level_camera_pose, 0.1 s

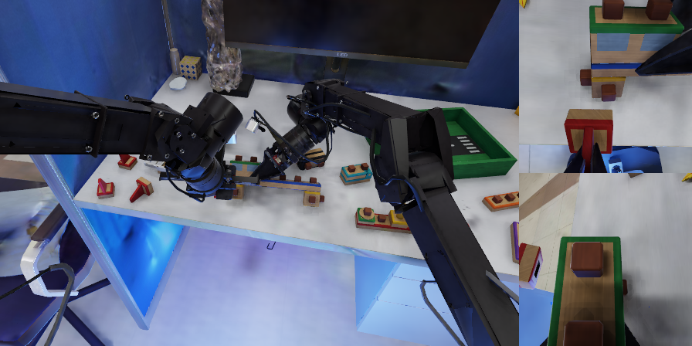R -1 492 477, -76 55 -34, 9 61 78, 31. L -62 455 406, 16 88 44, 98 -10 -15, 6. Camera 536, 2 71 71, 100 -3 0
R500623369424555466509561578031 L484614351516588544598490485006

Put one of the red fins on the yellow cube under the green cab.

R500622369424555465509562578000 L486613351519582553598490480000
